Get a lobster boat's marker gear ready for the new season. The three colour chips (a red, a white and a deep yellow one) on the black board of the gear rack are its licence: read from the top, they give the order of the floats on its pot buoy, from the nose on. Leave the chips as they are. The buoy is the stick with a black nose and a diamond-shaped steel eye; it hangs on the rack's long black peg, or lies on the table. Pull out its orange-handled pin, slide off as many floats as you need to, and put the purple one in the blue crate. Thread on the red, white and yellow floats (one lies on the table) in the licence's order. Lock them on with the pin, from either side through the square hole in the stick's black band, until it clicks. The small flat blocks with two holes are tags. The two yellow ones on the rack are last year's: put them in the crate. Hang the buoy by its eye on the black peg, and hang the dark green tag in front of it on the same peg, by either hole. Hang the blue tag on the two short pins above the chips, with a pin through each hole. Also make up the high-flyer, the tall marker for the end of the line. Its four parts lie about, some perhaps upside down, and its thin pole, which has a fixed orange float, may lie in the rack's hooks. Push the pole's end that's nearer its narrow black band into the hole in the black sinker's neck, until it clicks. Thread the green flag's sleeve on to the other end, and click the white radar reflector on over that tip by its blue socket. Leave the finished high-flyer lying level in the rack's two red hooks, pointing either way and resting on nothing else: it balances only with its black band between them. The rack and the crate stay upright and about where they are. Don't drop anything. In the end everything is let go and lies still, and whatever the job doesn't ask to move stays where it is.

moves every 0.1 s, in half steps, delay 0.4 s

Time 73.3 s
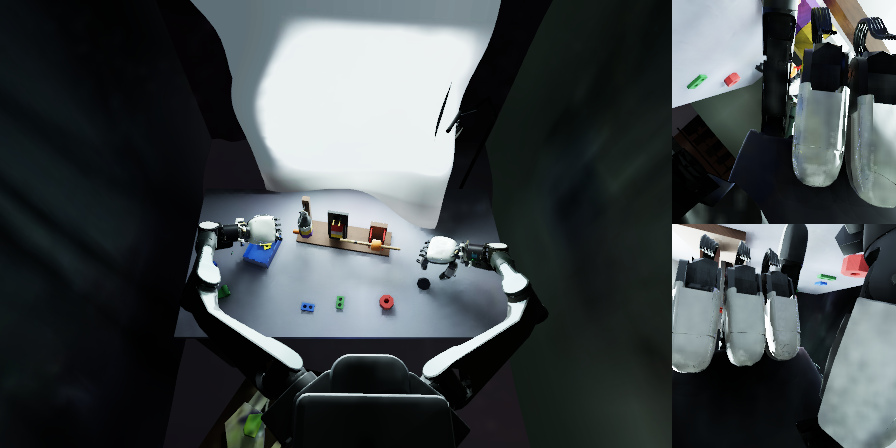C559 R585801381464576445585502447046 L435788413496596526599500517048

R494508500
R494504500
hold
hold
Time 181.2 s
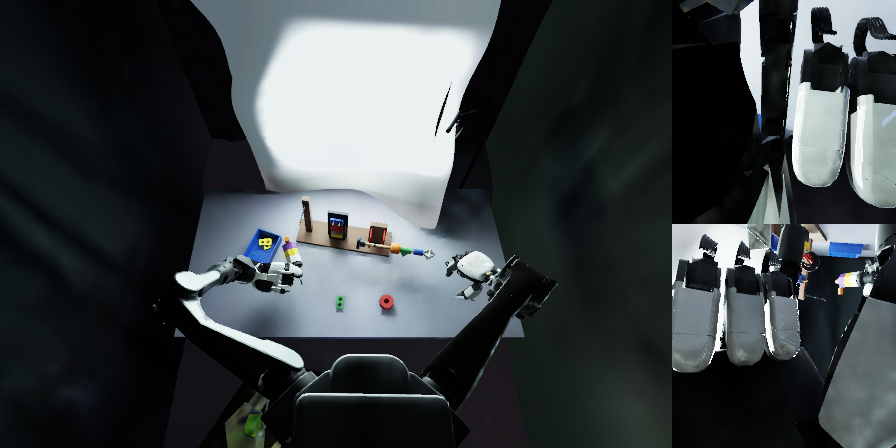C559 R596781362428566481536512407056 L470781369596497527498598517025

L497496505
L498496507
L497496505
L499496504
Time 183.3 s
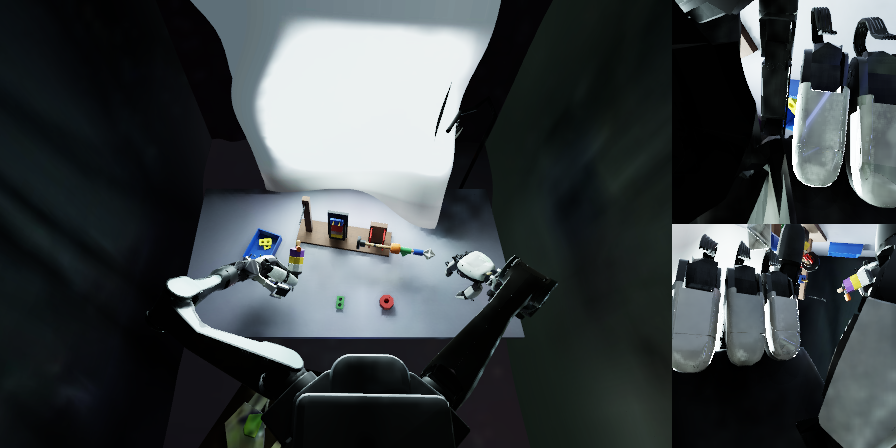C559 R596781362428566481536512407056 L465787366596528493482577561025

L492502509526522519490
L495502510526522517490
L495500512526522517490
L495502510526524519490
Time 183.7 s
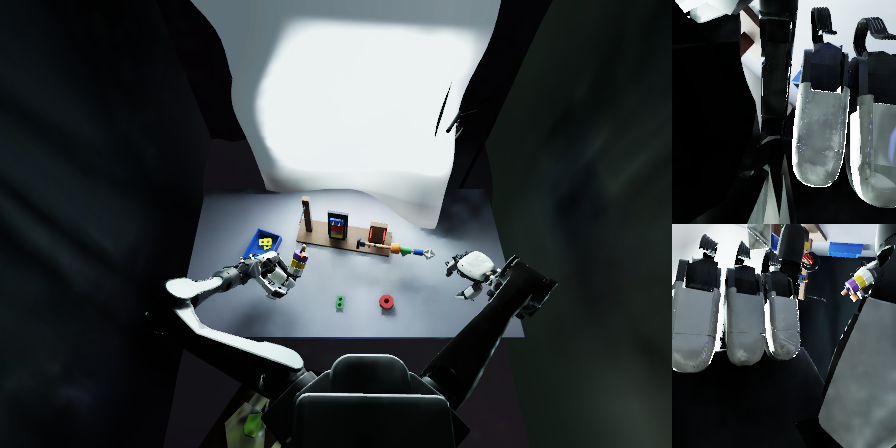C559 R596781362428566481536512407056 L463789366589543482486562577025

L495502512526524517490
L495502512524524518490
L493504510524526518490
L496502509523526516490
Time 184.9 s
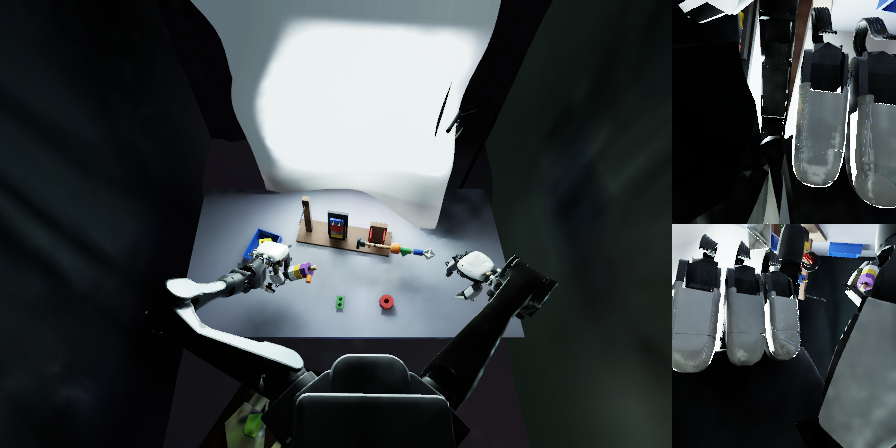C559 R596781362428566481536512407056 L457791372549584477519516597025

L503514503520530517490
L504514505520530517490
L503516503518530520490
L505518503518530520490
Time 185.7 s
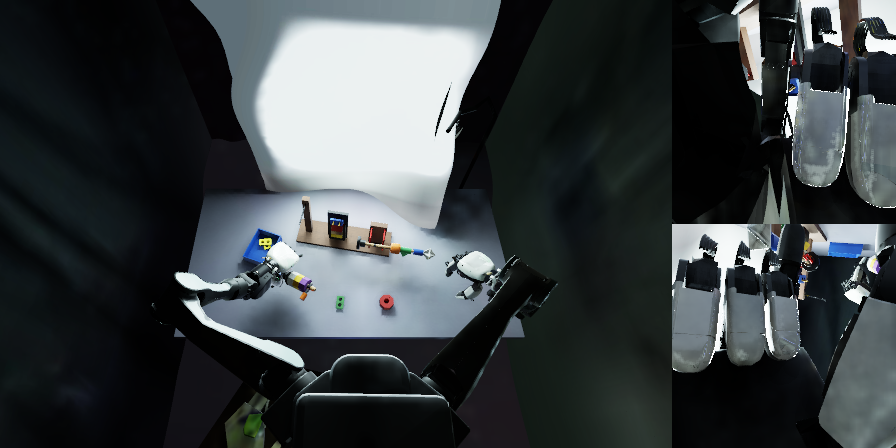C559 R596781362428566481536512407056 L455795375514599490554501584025

L508526498505510503490
L508522498504508501490
L506518498502508501490
L504516499
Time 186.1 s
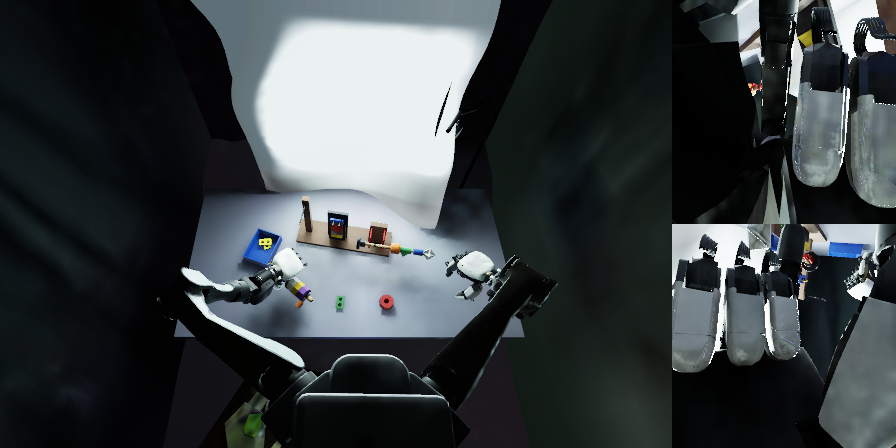C559 R596781362428566481536512407056 L456799375501600498568501573025

L504516499
L504518499
L504512499
L504506499
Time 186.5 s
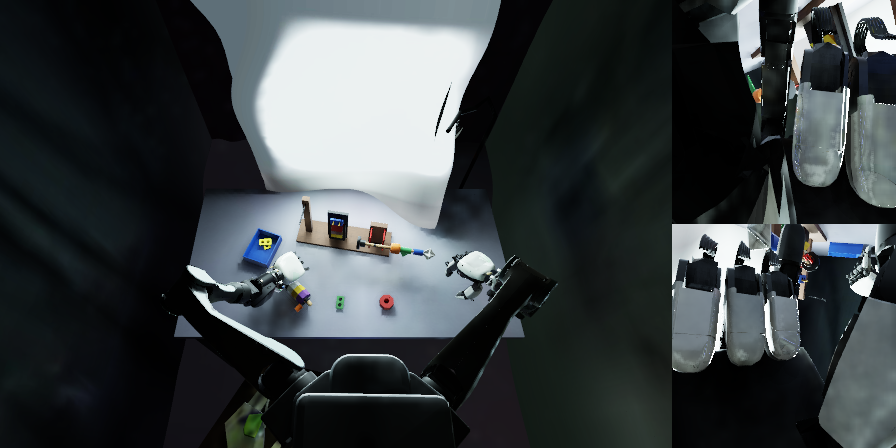C559 R596781362428566481536512407056 L456803374499600499572501569025

L504502501
L504502501502500499525
L502500499502500499525
L503500497500500500516
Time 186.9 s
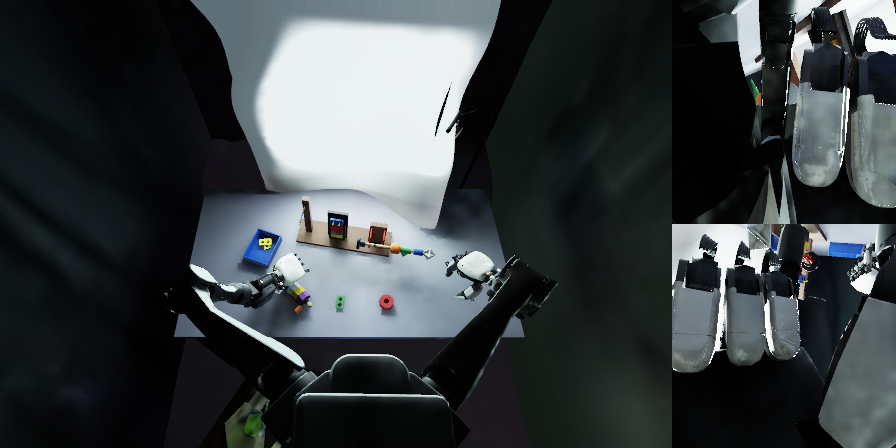C559 R596781362428566481536512407056 L456806374499600500573501569025

L499504496498500501511
L499502498498500501508
L500502500501500502506
L500502500500500500505
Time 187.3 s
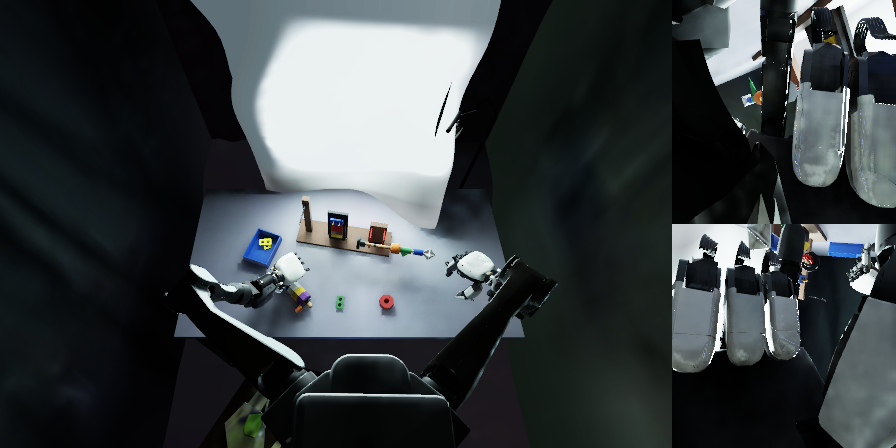C559 R596781362428566481536512407056 L456805375500600501572499569033

hold
hold
hold
hold
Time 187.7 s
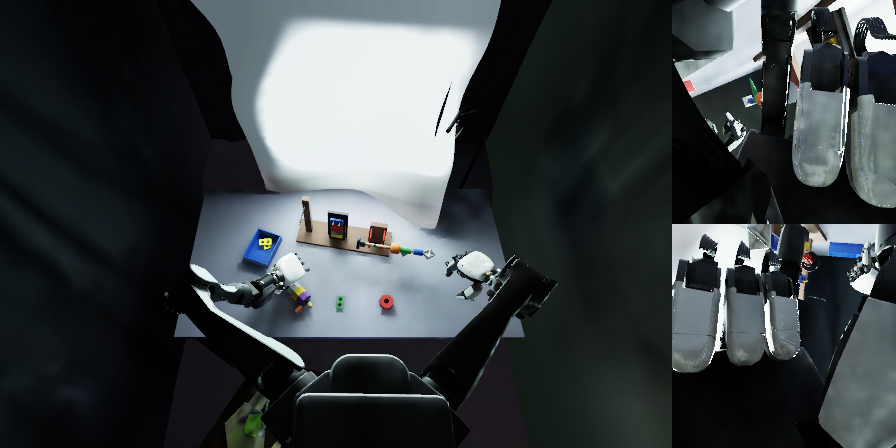C559 R596781362428566481536512407056 L456806375499600501572500569038

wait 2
L500472500
L500444500
L499418498499500496500
L497404497495496491500
L491418490492496488500
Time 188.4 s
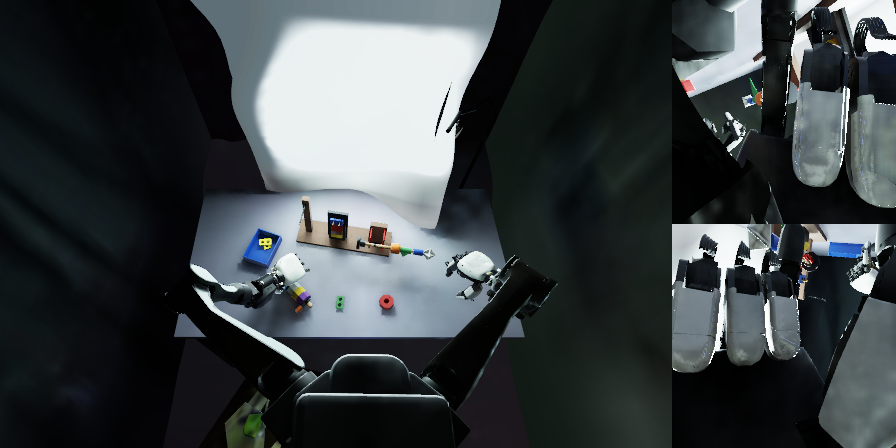C559 R596781362428566481536512407056 L457805374500600500572500569039

L485434490489496484500
L480462495490496488500
L481480506496498493500
L476498511490498488505
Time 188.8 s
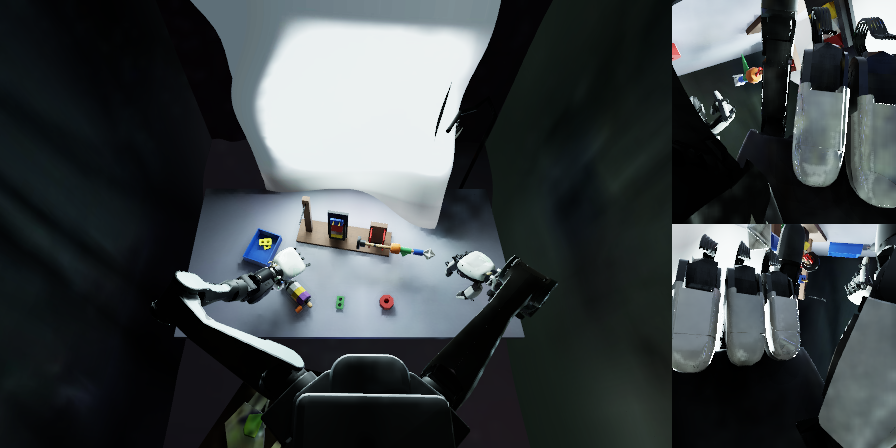C559 R596781362428566481536512407056 L459792372508600495571498570039

L470508513484498482505
L457516531481498478505
L453522541478498475505
L464526542484500480505
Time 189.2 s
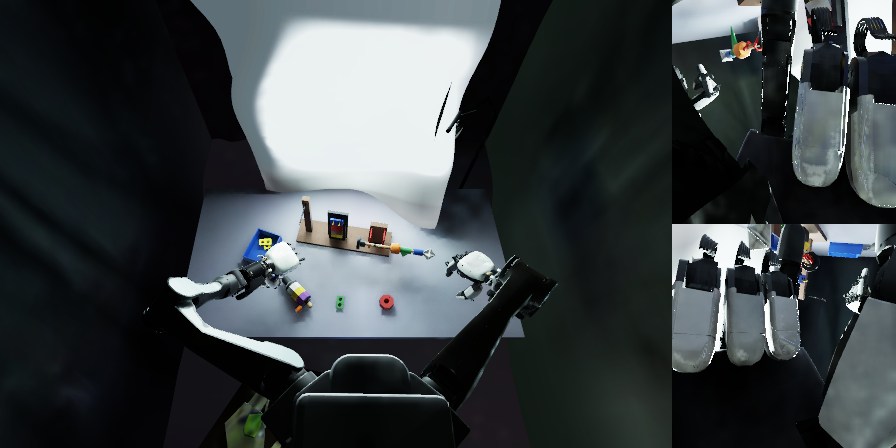C559 R596781362428566481536512407056 L457785371519597486569497572039

L479526535487502485500
L501528518487506485500
L511530509488508487500
L517528501488508489500
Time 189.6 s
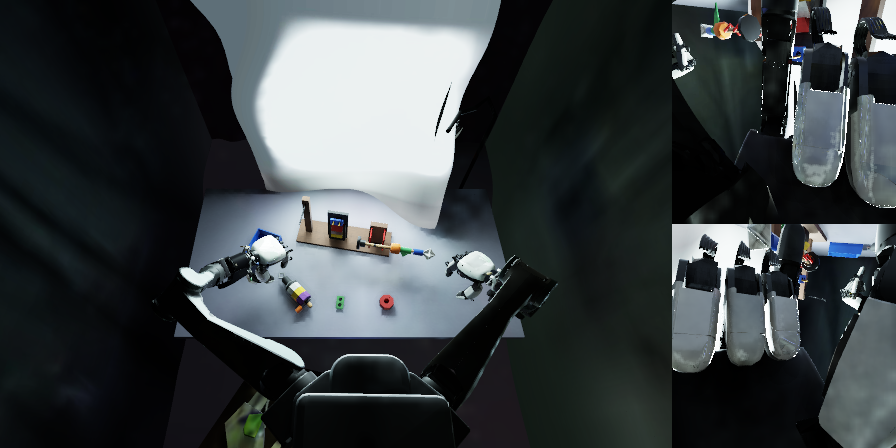C559 R596781362428566481536512407056 L450788376535589473566497575040

L520526496491508492500
L519520494494506495500
L517516495494506495500
L513512496494504495500
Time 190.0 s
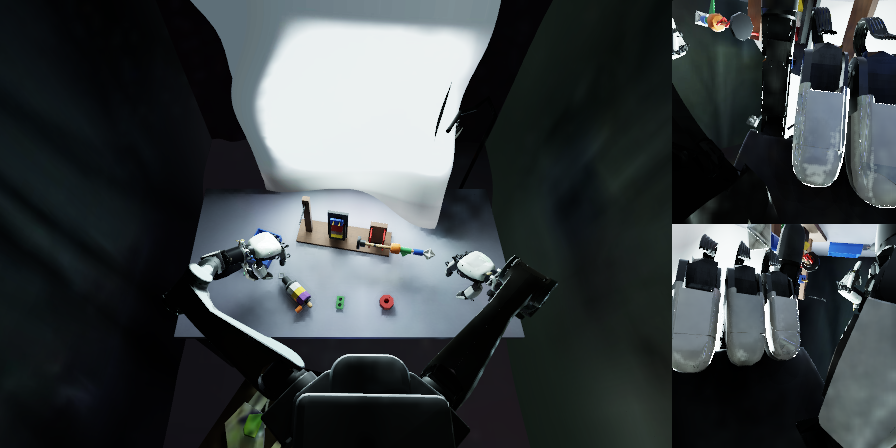C559 R596781362428566481536512407056 L449792379543582463567498574040

L510510497497504497500
L512510497494504495500
L513510496494504495500
L510508499
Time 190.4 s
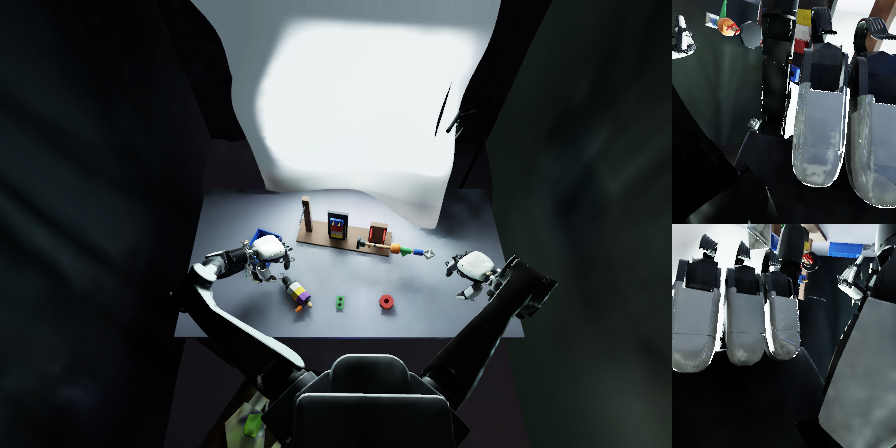C559 R596781362428566481536512407056 L452796377544579457570499571040

L506504498
hold
hold
hold
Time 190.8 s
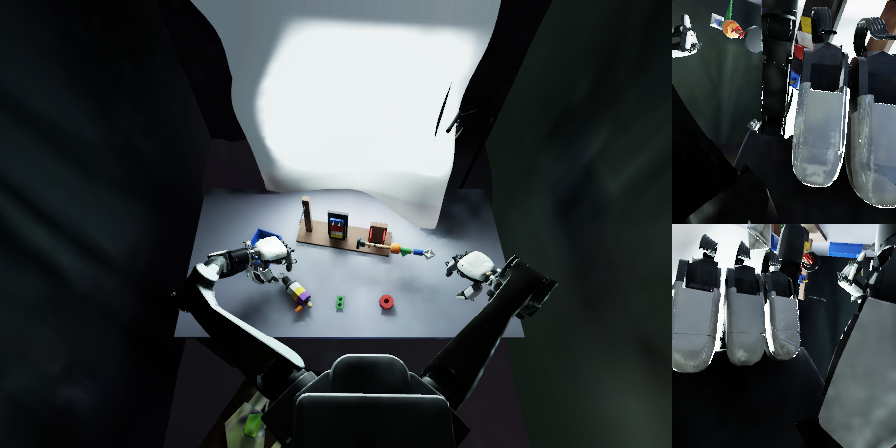C559 R596781362428566481536512407056 L454798377545576454572500569040

hold
L503510497502498499500
L505518494
L505520490502498499500
L507520490
L507516490499498498500
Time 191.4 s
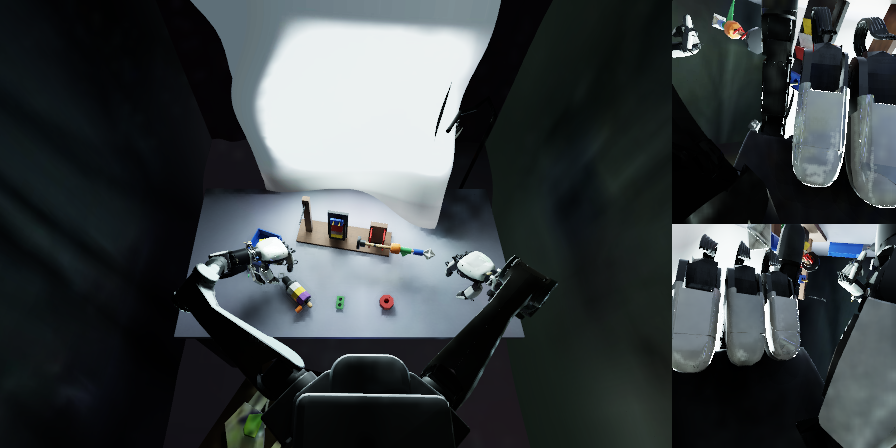C559 R596781362428566481536512407056 L455799377545576454572499569040

L506514492
L506514492
L506514492
L505510494
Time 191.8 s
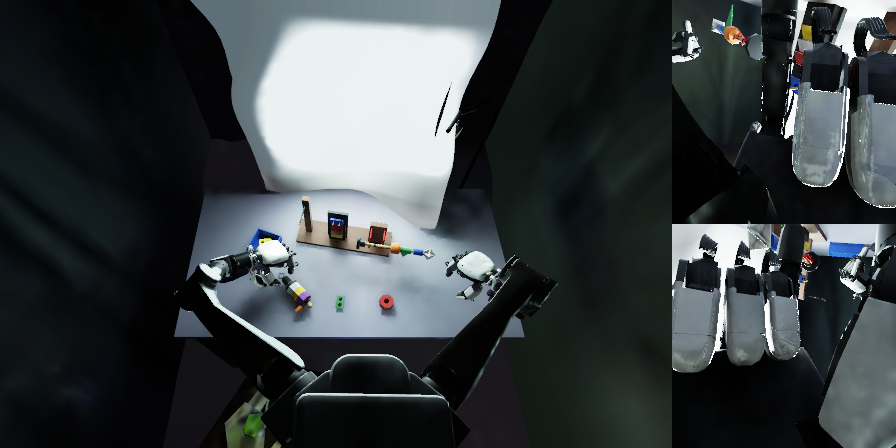C559 R596781362428566481536512407056 L455802376546577456571498570040

L503506497500498500467
L502502499502498499467
L499500498500500500479
L499500498500500500490
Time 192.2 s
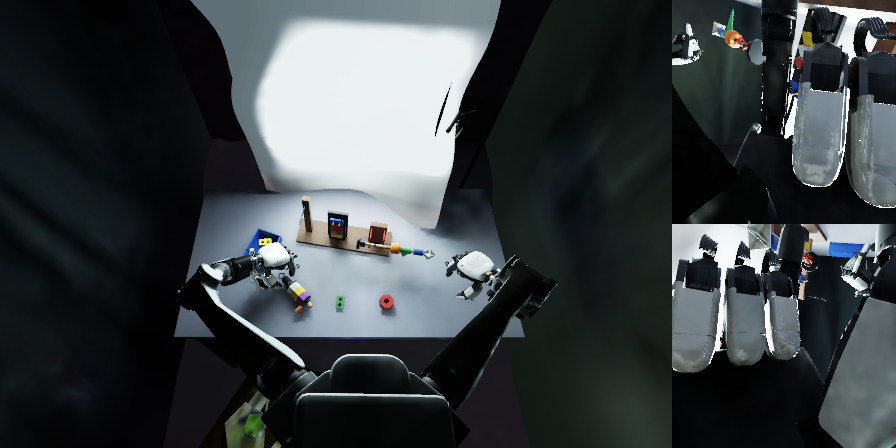C559 R596781362428566481536512407056 L456805375546577456571498570040

L498500499500500500490
L498500499500500500490
hold
hold
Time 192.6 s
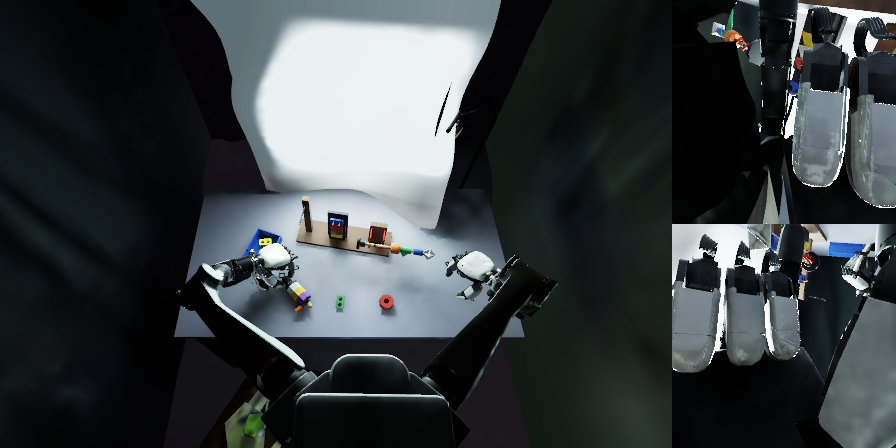C559 R596781362428566481536512407056 L456805375547577457571497571025

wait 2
R471498492496494501500
R441496484493490504500
R425494480492486507500
R450494485493490504500
R452500487494490500496
R441506484493486496500
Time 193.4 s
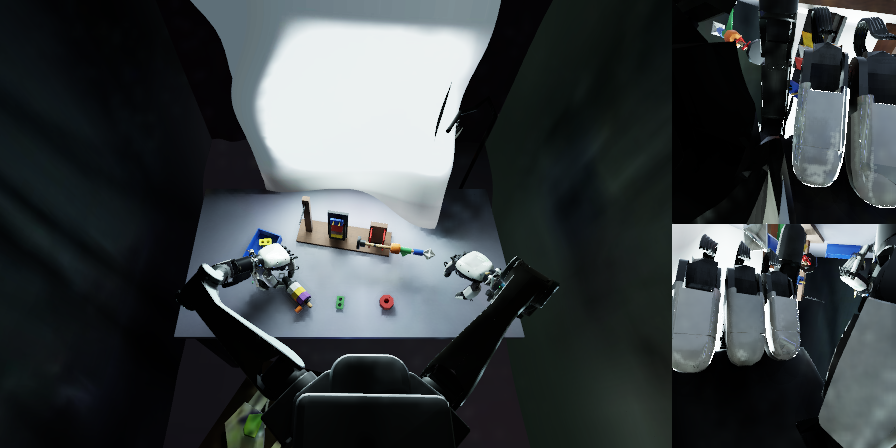C559 R593781361428566478537510408056 L456805374547577457571497571025

R427506478493482496500
R425512480491480492500
R428518483492480488500
R429520485494480487500
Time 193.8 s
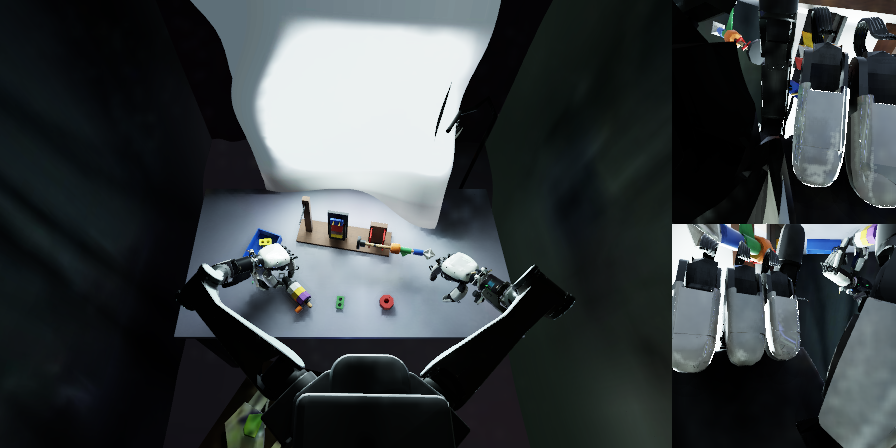C559 R581781358429563469544507411056 L456805374547577457571497571025

R453514489498488492500
R450516492498488492493
R438518495497484490493
R424518497501480489495
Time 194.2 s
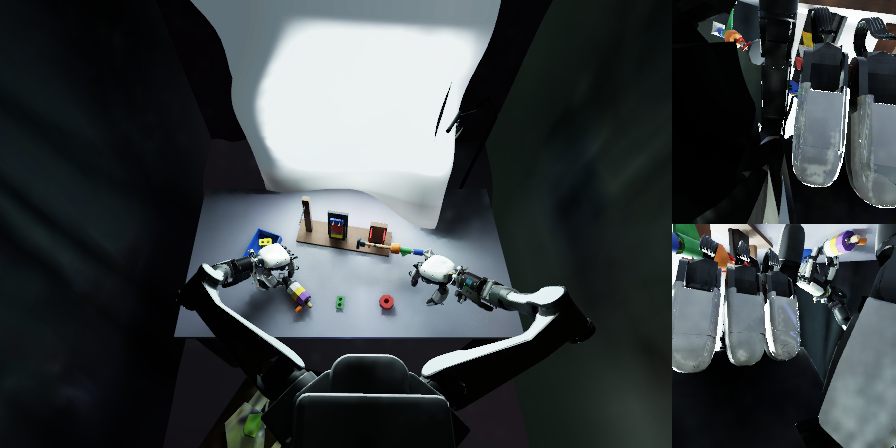C559 R567783355437565458556499417056 L456805374547577457571497571025

R444512493500486494500
R444510493500488494500
R437510499503486489500
R425510499503482489500
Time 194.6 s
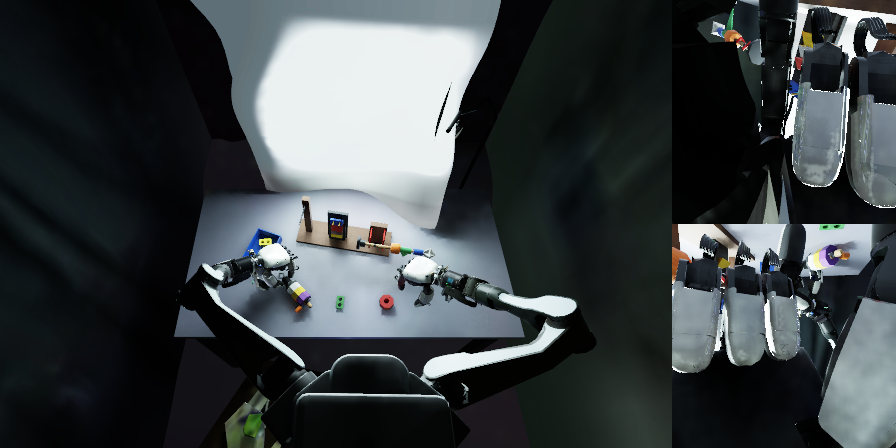C559 R557786354446569451562494422052 L456805374547577457571497571025

R415504495504482493494
R415500500508482491494
R415498502508482491500
R444498500507486496500
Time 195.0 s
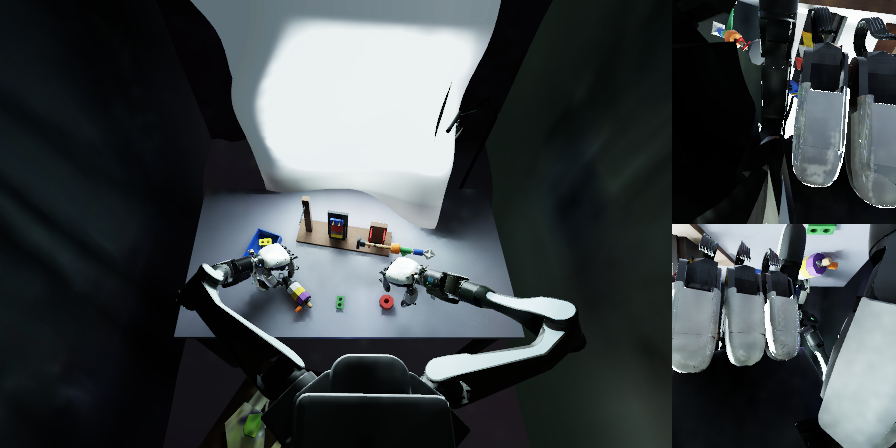C559 R547788354454572448568490427051 L456805374547577457571497571025

R444496500509486495500
R437492504510488493500
R420488503510486493500
R435490490500490500500
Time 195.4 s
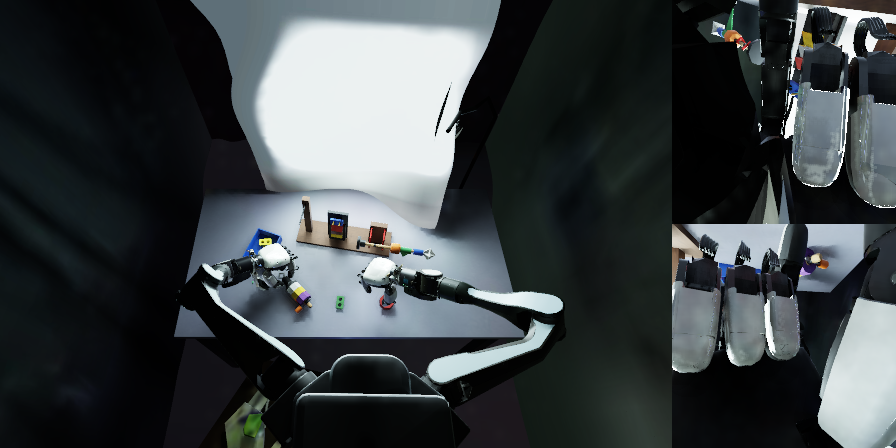C559 R532788354462575446575490434046 L456805374547577457571497571025

R432490482499494502495
R431492493508494498495
R422488504519488494500
R437490498512488499500
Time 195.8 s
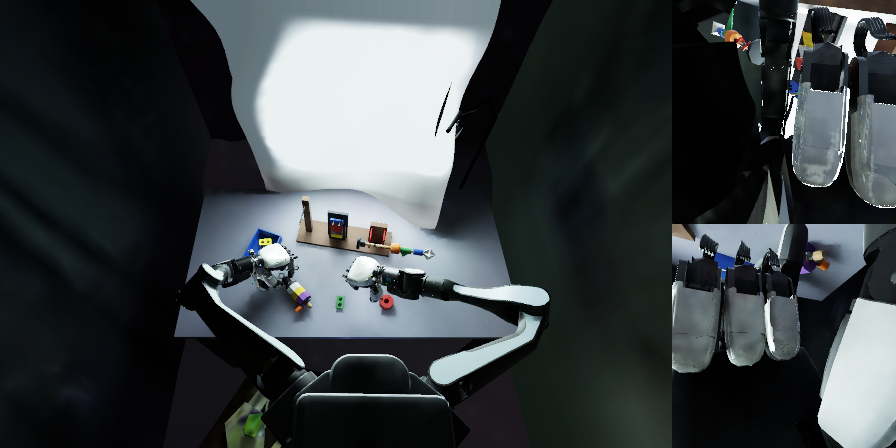C559 R521787356471582451579492440046 L456805374547577457571497571025

R435490492510490499500
R432490495512494499500
R419488494516492497500
R435490492512492499500
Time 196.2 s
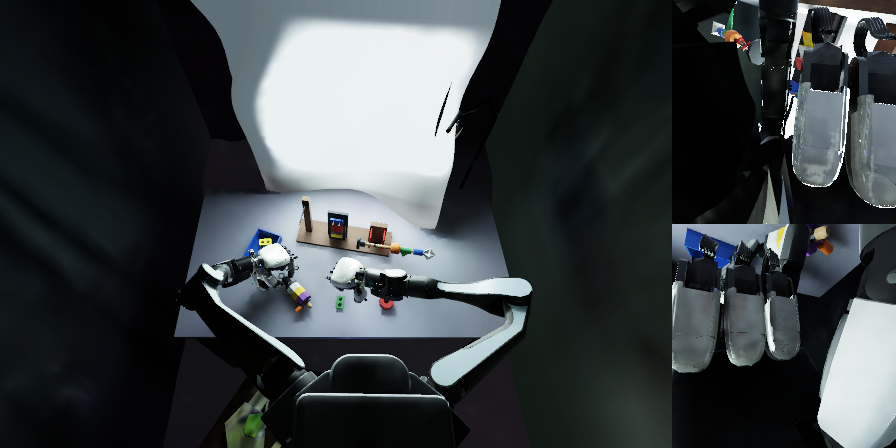C559 R509785355473584453581493442043 L456805374547577457571497571025

R435496490512496499494
R429500493514500498494
R419500492518498497500
R440500488512496499500
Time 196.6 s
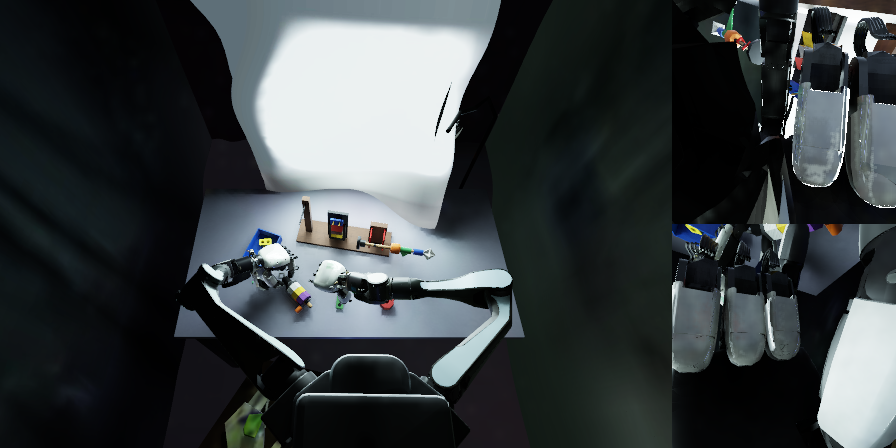C559 R497783354476588459584497445043 L456805374547577457571497571025

R439508484512500497500
R436518487515508496500
R433520486515508496500
R440530474513508494495
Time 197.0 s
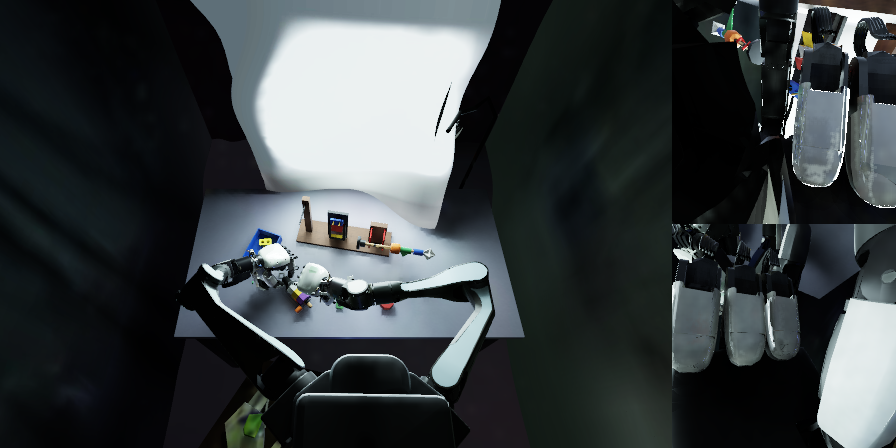C559 R485783353478592467584500445038 L456805374547577457571497571025

R450536473512510492495
R460538478510512491500
R472524483505508496500
R482520487505506496500
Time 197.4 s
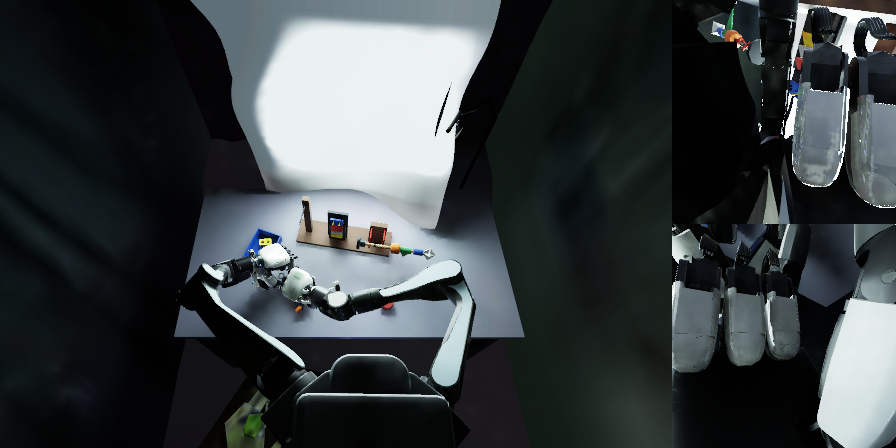C559 R475786352479595477580503441038 L456805374547577457571497571025

R491520490507508494500
R495524491505508494500
R495518489503506497500
R495516491503504497500
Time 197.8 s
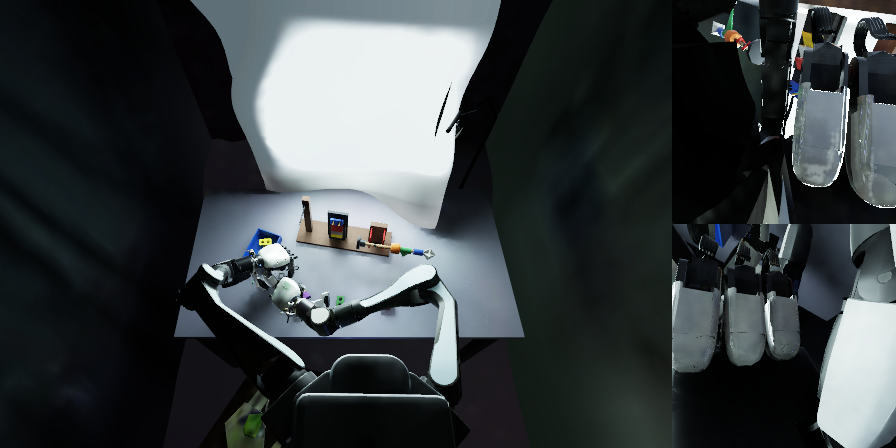C559 R469792349482597484576503436035 L456805374547577457571497571025

R496514495503506495500
R496516495503506495500
R494514493503506497500
R496510493
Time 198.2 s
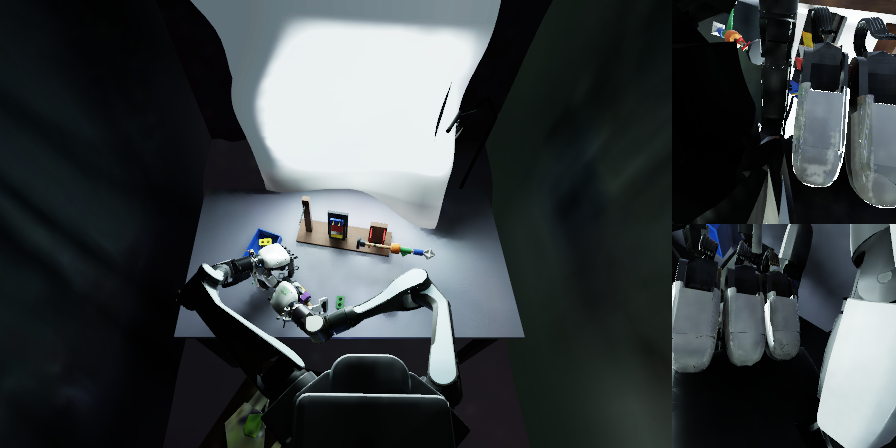C559 R468796348485598488573503432035 L456805374547577457571497571025

R496504495
hold
hold
hold
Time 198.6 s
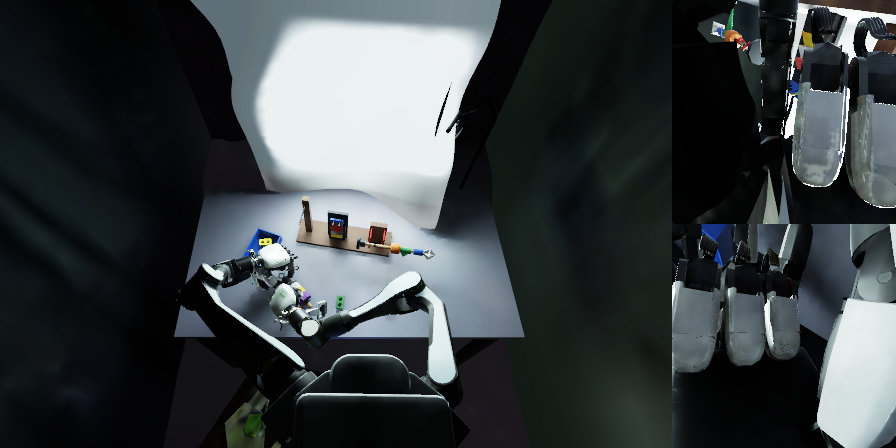C559 R468799347487599490571502429034 L456805374547577457571497571025

R503512503
R504520507
R506524507
R504520505501502498500
R502516506
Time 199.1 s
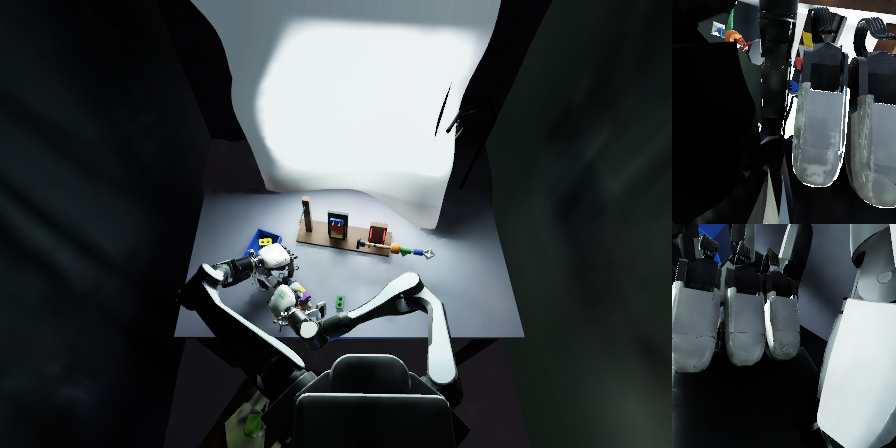C559 R468799347487599491570503429034 L456805374547577457571497571025

R501512504
R501512502
R503514503
R502512501
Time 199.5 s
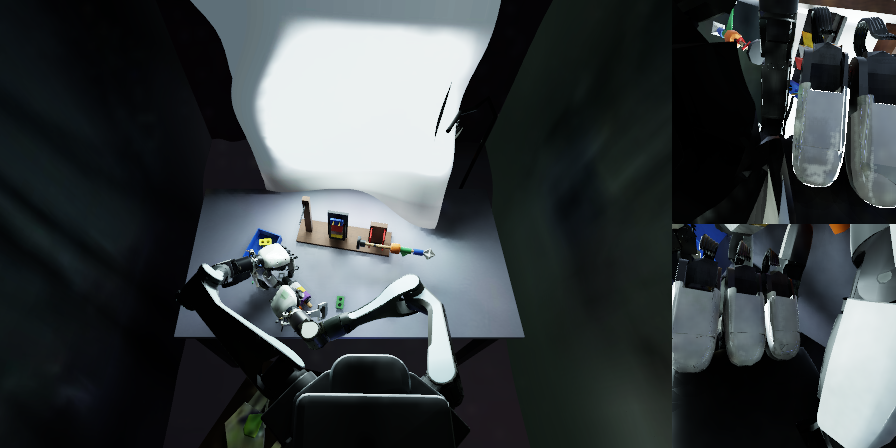C559 R469803348488599491570502428034 L456805374547577457571497571025

R502506501500500500468
R501500502500500500468
R499500502500500500482
R498500501500500500490
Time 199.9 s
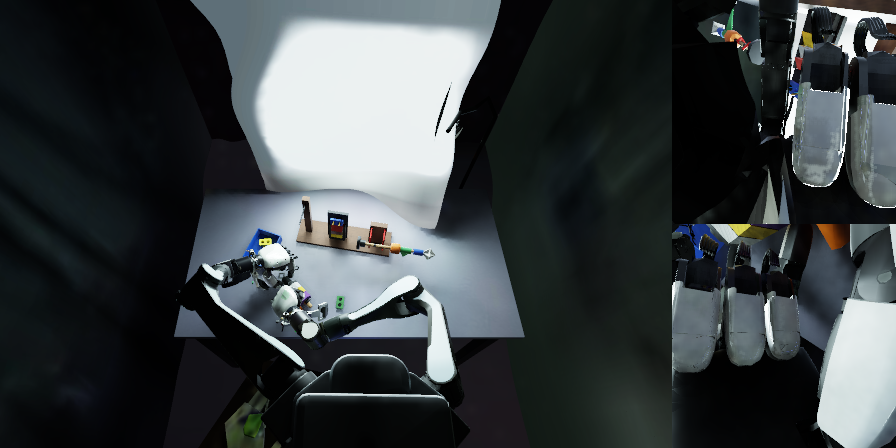C559 R469805349488599492569502428034 L456805374547577457571497571025

R500500500500500500490
R500500500500500500490
hold
hold
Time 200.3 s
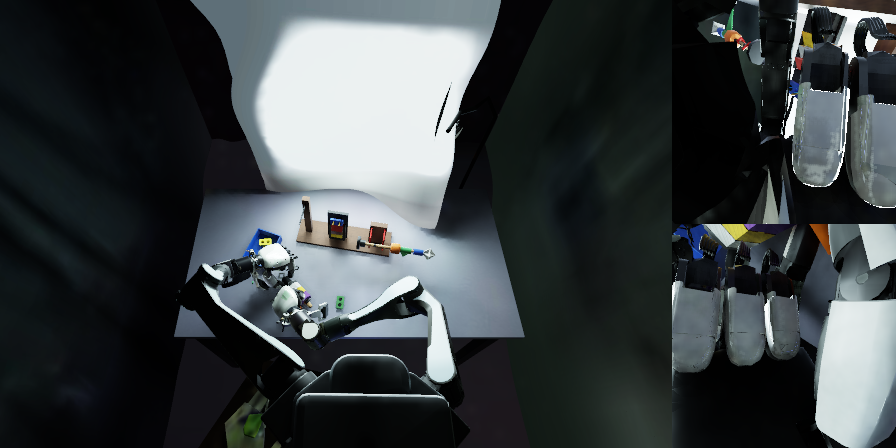C559 R469806349488599492569502428014 L456805374547577457571497571025

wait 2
R491500496500510500490
R481500493500522500490
R474500489498522501490
R470500484499518502490
R477500484499510502490
R478500483 L504500499
R478500481 L504500499
R475500478497496505490
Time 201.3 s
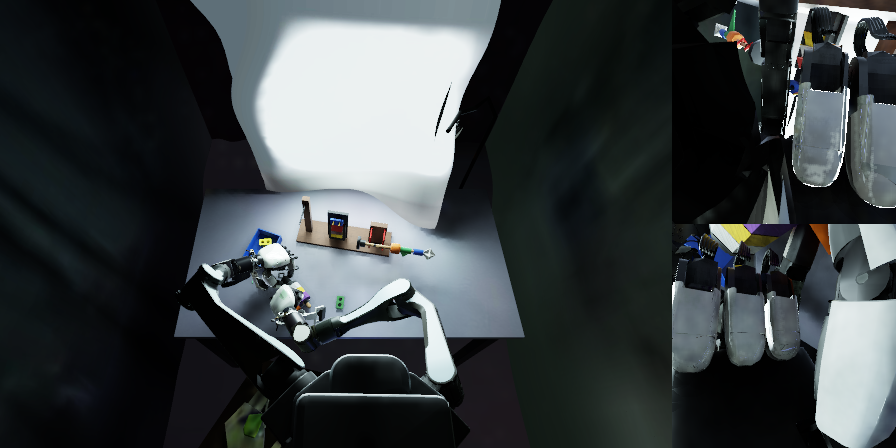C559 R468806349488599494560502420014 L456805374546578457572496570025

R472500477495496506490
R471502473495494506490
R467500472495494506490
R469500473495494506490
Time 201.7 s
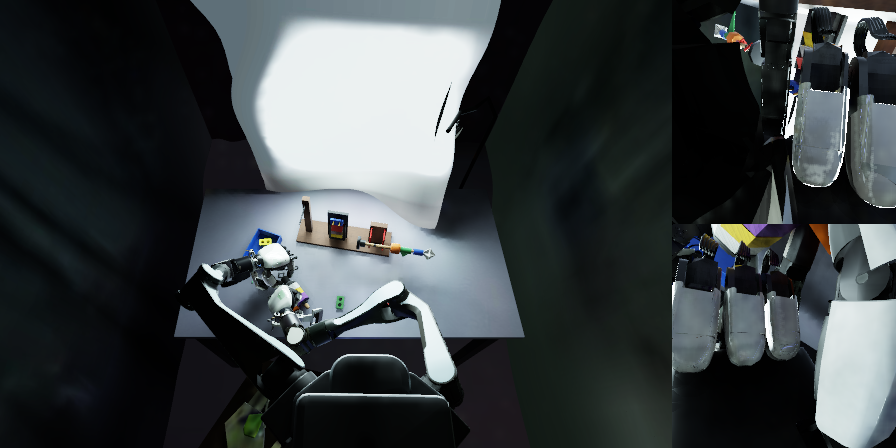C559 R466806348489599496556503417014 L456805375545578457572496570025

R471502473493492506490
R474502474494492508490
R474500476494492508490
R474500476494492508490
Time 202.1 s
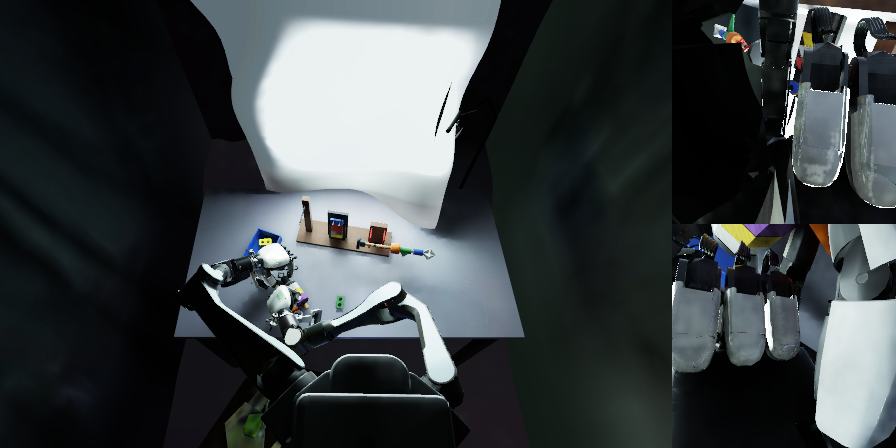C559 R466806348490599497554503416014 L455805375546578457571497570025

R474502476494492508490
R477502478493492506490
R477500478493492506490
R475500478495492506490
R475500478496492507490
R477502480495494506490
R479502479495494506490
R479500479495494506490
R479500479495494506490
R479500479495492506490
R479500479495492506490
R479500479495494506490
R479500479495494506490
R479500479495492506490
R479500479495492506490
R478500475495488506490
R478500473493484506490
R477500471493480506490
R477500471495480504490
R480500475497486503490
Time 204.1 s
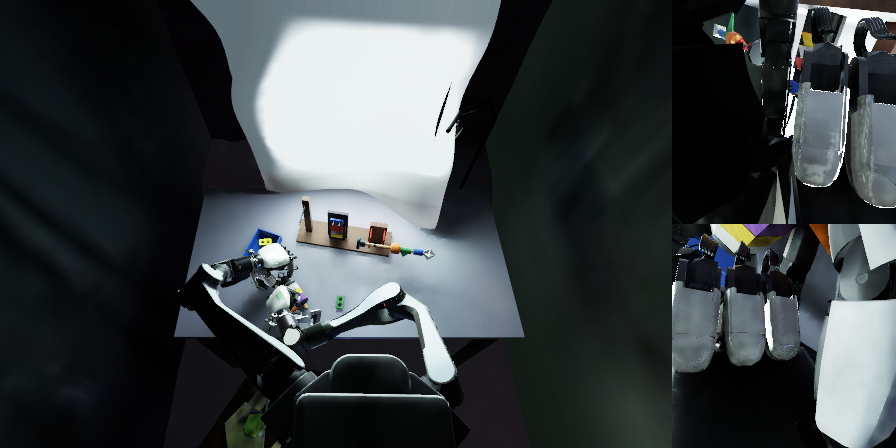C559 R465806348490599497554503416014 L455805375546578457571497570025

R501498496
R517498514505504496490 L490500503
R520500519505506494490 L490500503
R521500521505506494490 L492500502
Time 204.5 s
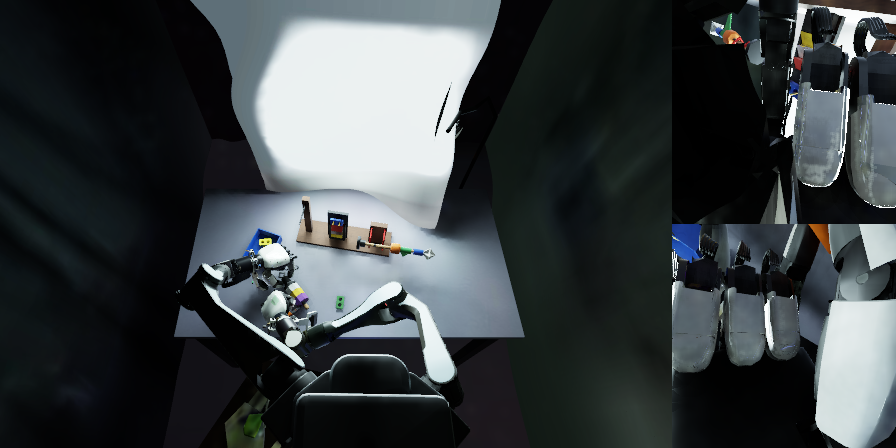C559 R460806342486599490564501423014 L457805374548577457570497571025

R515500516503504497490 L493500504
R509500508 L495498504
R506500505 L496500501
R503500503
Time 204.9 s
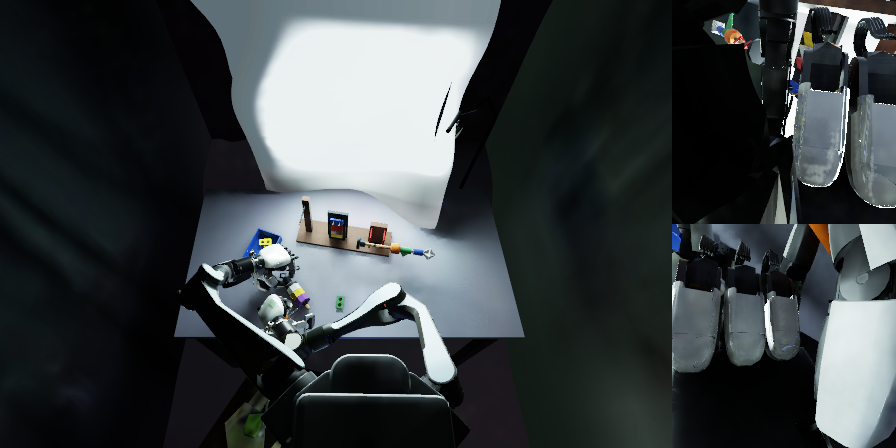C559 R459806341486598490566502424014 L457805374548576457570496571025

hold
hold
hold
R494496495
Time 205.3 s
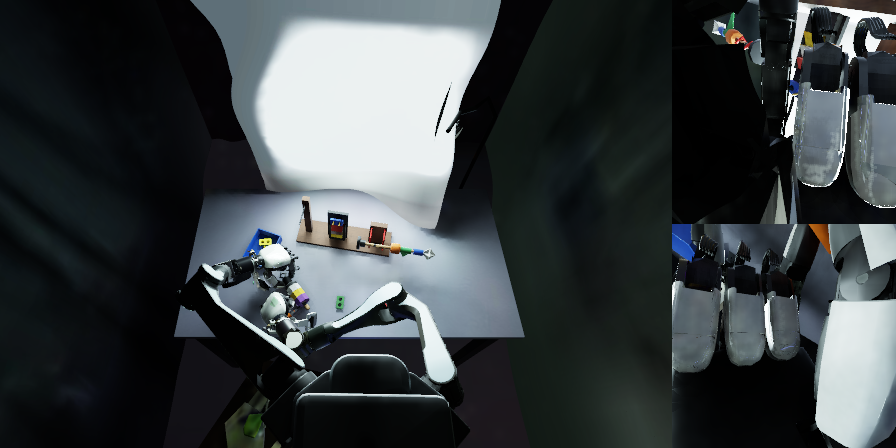C559 R461806342487599491564502423014 L457805374547577457571496571025

R491492492
R494476487497496503490
R495460483494490508490
R502450493495488510490
R512450507495490510490
R526454524496492509490
R533458536498492507490
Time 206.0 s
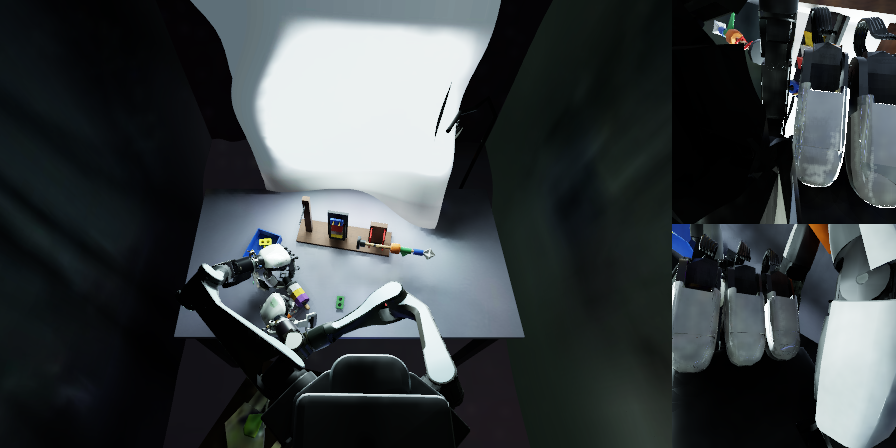C559 R460804341486598489565501424014 L457805374547577457571496571025

R544468550500496506490
R551476560500500506490
R551480560
R555488561499504502490
